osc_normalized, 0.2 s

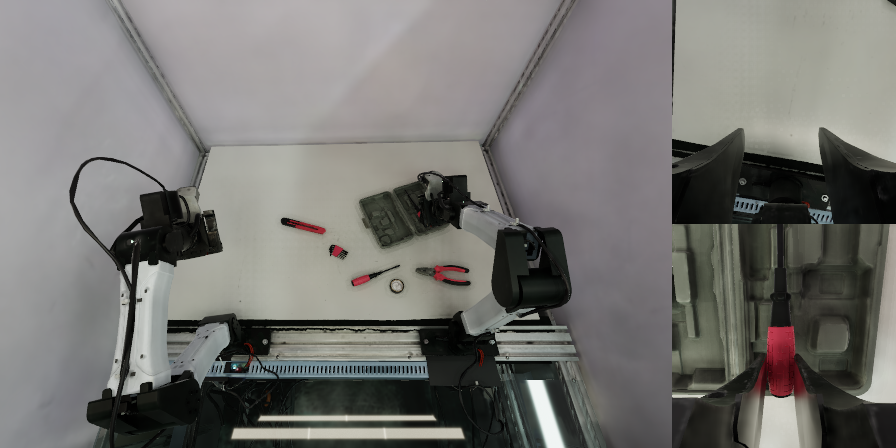R 372 -261 51, 59 22 -78, 35 -94 0, 21. L 196 345 208, 55 12 -82, 21 -98 0, 60. Camera -120 2 851, 51 2 -86, 0 -100 -3

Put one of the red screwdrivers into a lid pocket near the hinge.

[-0.015, -0.003, -0.067, 0.001, 0.016, -0.003, 1.00, 0.000, 0.000, 0.000, 0.000, 0.000, 0.000, -0.37]
